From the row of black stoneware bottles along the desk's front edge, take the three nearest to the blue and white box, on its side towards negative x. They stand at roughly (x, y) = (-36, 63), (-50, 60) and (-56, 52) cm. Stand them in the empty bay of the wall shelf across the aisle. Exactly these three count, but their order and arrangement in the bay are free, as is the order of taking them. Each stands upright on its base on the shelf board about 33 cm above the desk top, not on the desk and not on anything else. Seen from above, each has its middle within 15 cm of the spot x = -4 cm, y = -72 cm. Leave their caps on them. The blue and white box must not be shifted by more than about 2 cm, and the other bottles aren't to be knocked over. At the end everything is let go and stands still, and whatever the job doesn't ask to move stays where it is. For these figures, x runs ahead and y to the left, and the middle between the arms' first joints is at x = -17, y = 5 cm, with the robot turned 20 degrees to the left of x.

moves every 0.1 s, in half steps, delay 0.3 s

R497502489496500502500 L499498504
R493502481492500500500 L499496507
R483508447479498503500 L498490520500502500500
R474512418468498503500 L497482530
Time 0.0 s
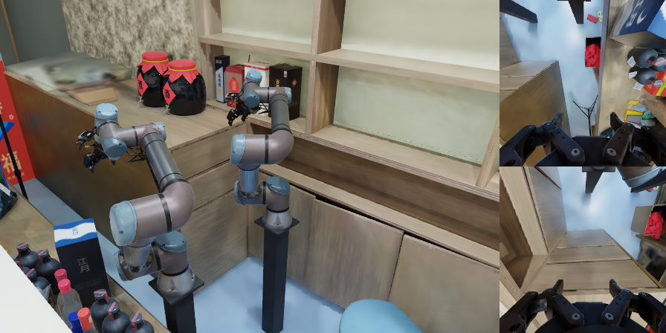C527 R479679727469589533428500431087 L347678598467588533429501429088

R461522372451496504500 L497474546500506500500
R452532334435494504500 L496468558500508500500
R448540303422494506500 L496462574500510500500
R445544282415494505500 L497458588500512500500
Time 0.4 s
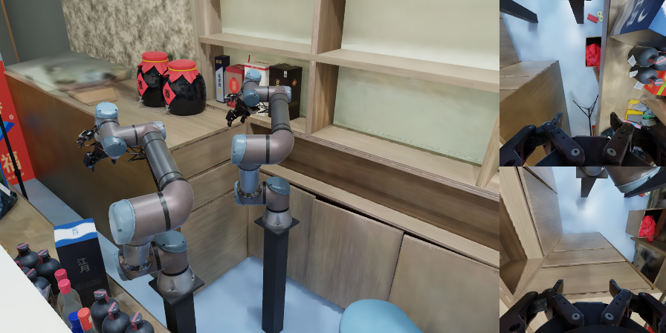C527 R477680720467591524428493431087 L347677601468588534429501430088

R444544268410494505500 L497454602501512501500
R444542262407494503500 L500452615501514501500
R442538258405494501500 L502450627500514503500
R443532257405492501500 L505448639500516503500
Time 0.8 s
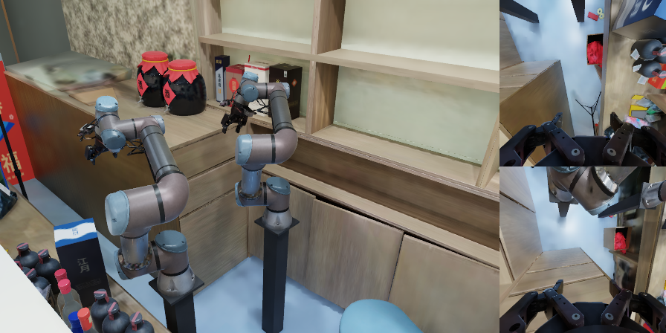C527 R471685700465594497430472434087 L346673608469589535426501432088

R442524255404492500500 L509448650500516503500
R441518257405492498500 L513448659501518501500
R438508257406494497500 L520452670501518501500
R438502257408494495500 L524454677501520501500
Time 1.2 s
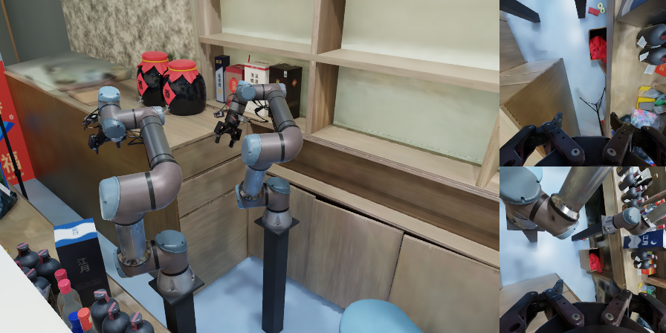C527 R463690668465583457433445450087 L347667625471588537422500437088

R439494258410494492500 L532460687501520501500
R442490258413494492500 L538464692501520501500
R448486258417496488500 L547470694501520501500
R453484258420496485500 L554474698500520503500
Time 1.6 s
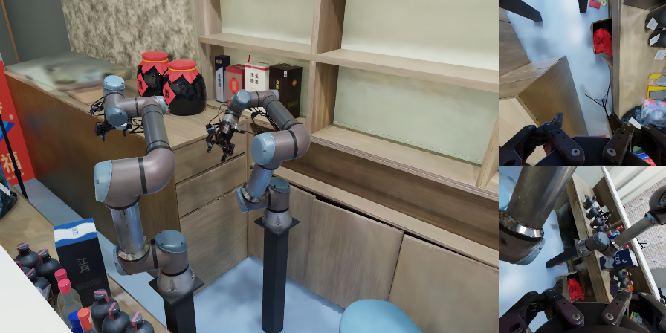C527 R455691638467560427434430473087 L349661645473588539417500444088

R462484257424498480500 L561482699500520503500
R468486257426498475500 L568488700500522503500
R476488259432502469500 L577496697500522500500
R483492260437502465500 L582500694500522500500
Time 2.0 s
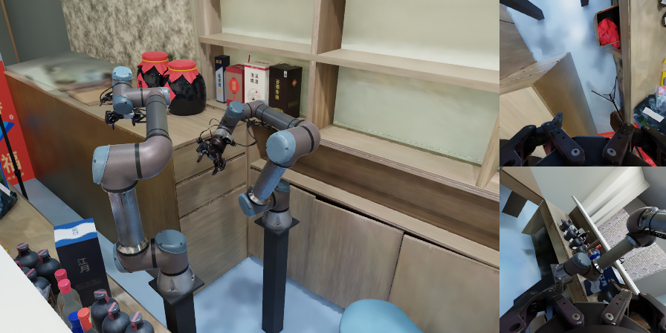C527 R448689609471533410431428496087 L354658668476588542413500451088

R491498270443506462500 L589506686500520500500
R497502278448508459500 L593512682501520501500
R501510289455510457500 L598518673501518501500
R501514300461514454500 L599522666501518501500
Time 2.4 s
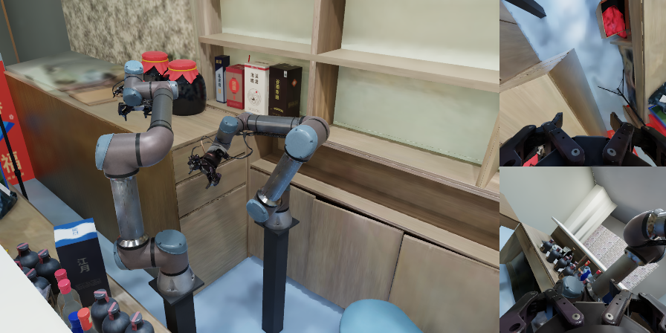C527 R445688584473512405424436514087 L362657689479588543409499458088

R500524310469516454500 L600526656501518501500
R497530317475518453500 L599528647501516501500
R491536323480522453500 L597530635501516501500
R486540329485524454500 L595530625501516501500
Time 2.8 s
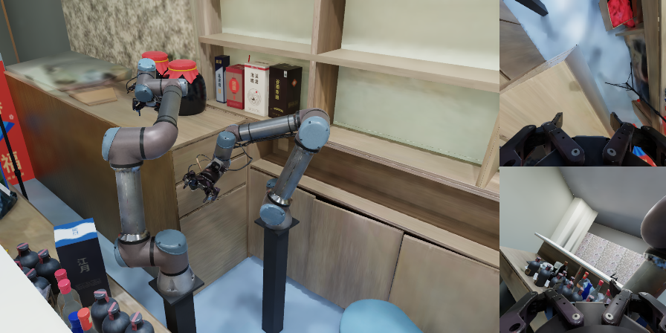C527 R445688558470497405416454528087 L373659710482587545406499465088

R482548331490528457500 L589530611501514501500
R478556333495530458500 L582528600500512500500
R475566333499534459500 L573526584500510500500
R470574332502536462500 L565524571500508500500
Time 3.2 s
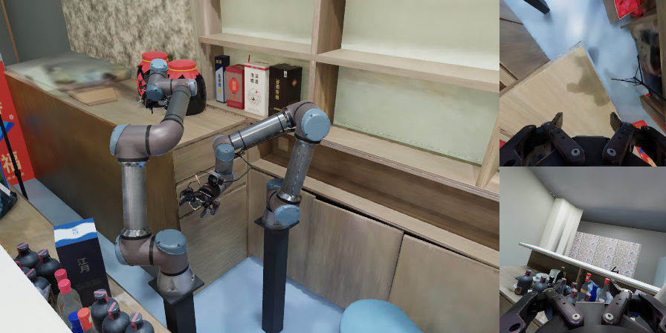C527 R443692534460495409411477540087 L386663728485587547404499472088

R469586330505540464500 L551520554499508501500
R469596328508544467500 L542516543
R467612326510546471500 L527512530
R466626325511550475500 L517508517
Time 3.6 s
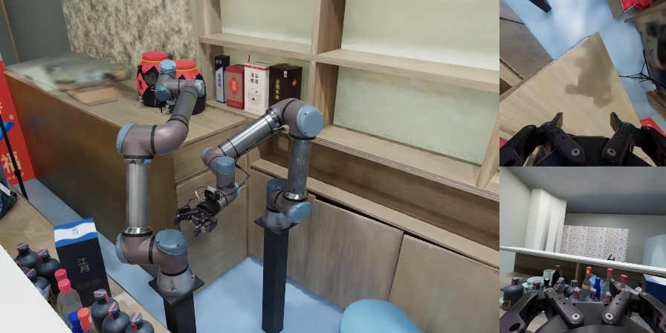C527 R440699516449502414415491551087 L394666737487587547403499476088

R466636336510548480500 L509504511
R466644349509548484500 L505502507
R466638373508542488500 L502502504
R464632393508538491500
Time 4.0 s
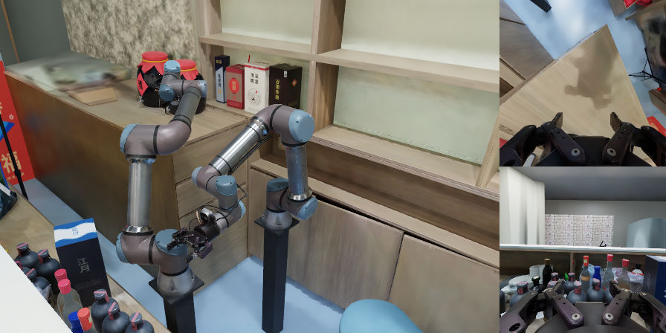C527 R435711496434512426425499566087 L398667741487587547403498478088

R467616417505532494500
R469600435504526496500
R476578455503518497500
R481558470501514499500
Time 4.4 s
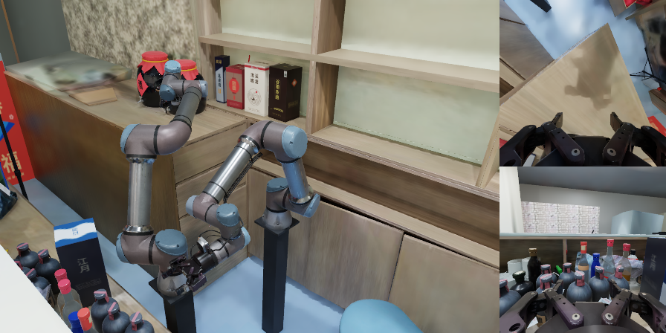C527 R430729478422519441440500580087 L398667741487587547402498478088

R488538481501508499500
R492522491
R497512495
R498506496
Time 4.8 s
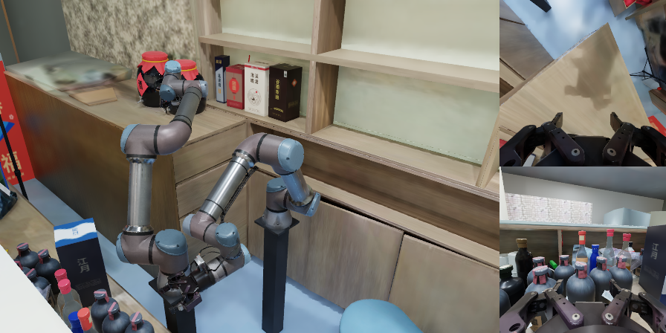C527 R427738473418520447446500584087 L398668741487587547402498478088

R500504497
hold
hold
hold
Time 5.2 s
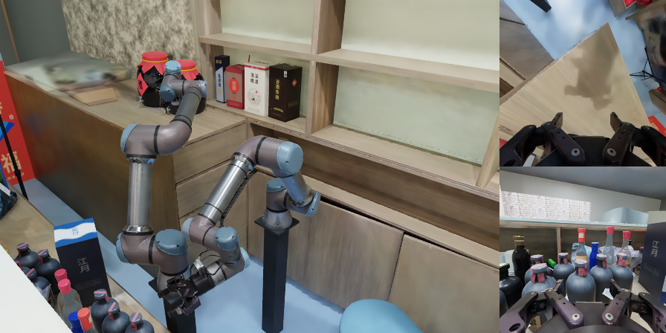C527 R426740472417521448447500585087 L398668741487587547402498478088

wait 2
R493498493500496500490
R485498484500492500490
R461498463500486500482
R440500444500482500482
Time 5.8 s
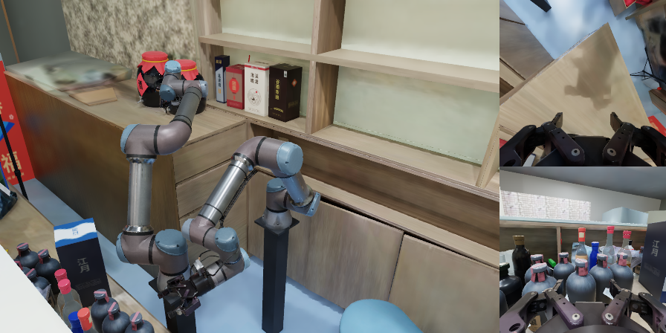C527 R426740472417521448447500585087 L398668742487587547402498478088

R424506432500482500482
R417510428500486500485
R421512435500490500486
R427514443500494500489
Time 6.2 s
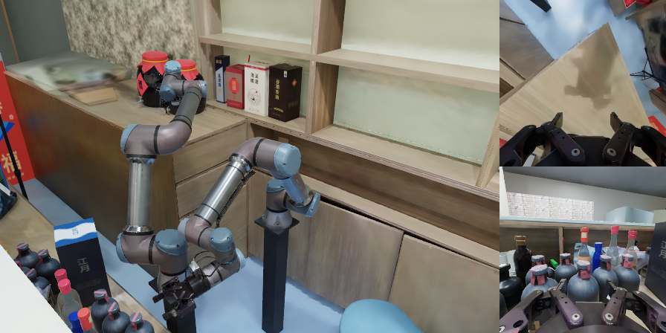C527 R423740468420521444443500582075 L398668742487587547402498478088

R445512456500496500491
R457510467500498500493
R472506480500498500460
R484504488500500500460
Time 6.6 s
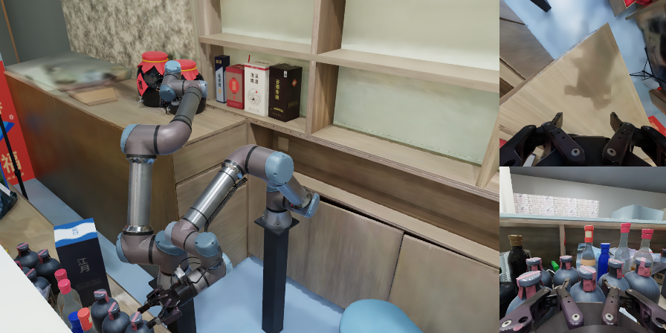C527 R413741460422521440439500579061 L398668741487587547402498478088

R490502494500500500460
R494502498500500500460
R496500499500500500460
R497500500500500500470
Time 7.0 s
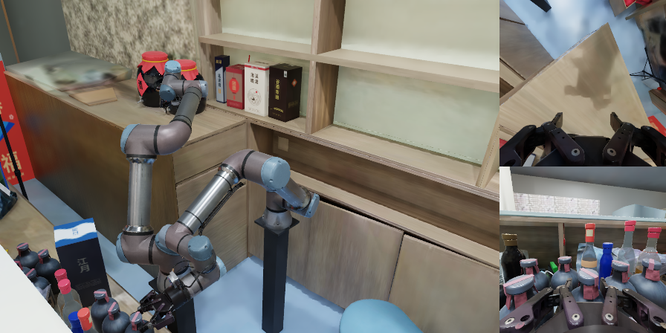C527 R410742457423521440439500579051 L398668741487587547402498478088

R497500500500500500471
R499500501500500500472
R499500501500500500472
hold
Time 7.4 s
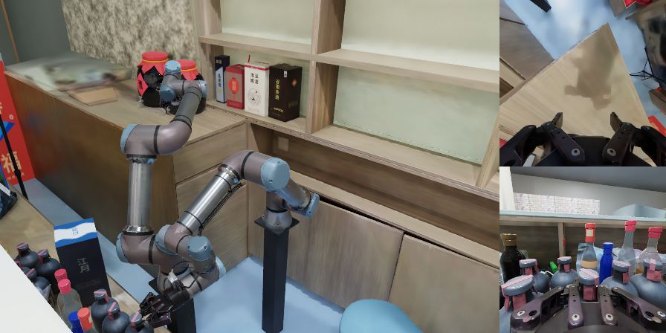C527 R409742457423521440439500579029 L398668741487587547402498478088

R503490503
R506478505
R524454518
R541428529500498500490
R575400551499496501490
R609382567499492501490
R641380585499490501490
R664378595499486501490
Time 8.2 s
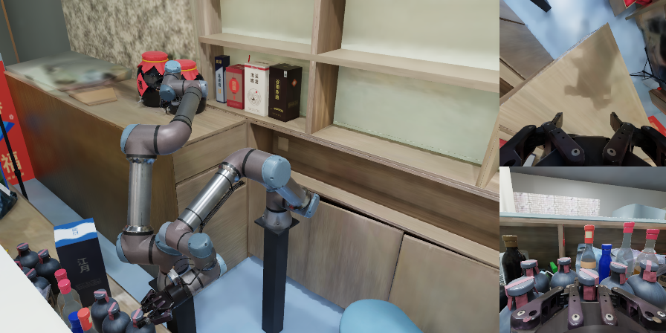C527 R411739459423522440438500579028 L398668741487587547402498478088

R681382600499484501490
R691386601499482501490
R698392596499480501490
R704396593499476501490
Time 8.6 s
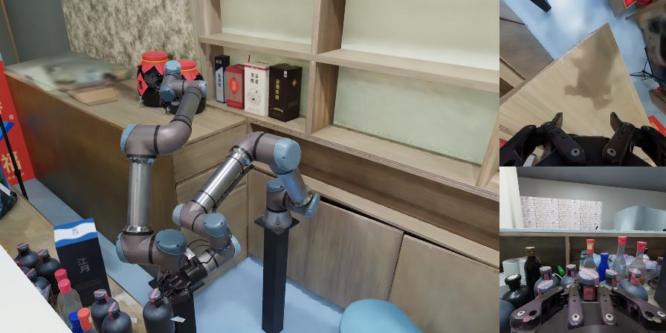C527 R428724470426522437435500576028 L398668741487587547402498478088

R708400589499474501490
R712400584499472501490
R714402578499470501490
R715404574499468501490
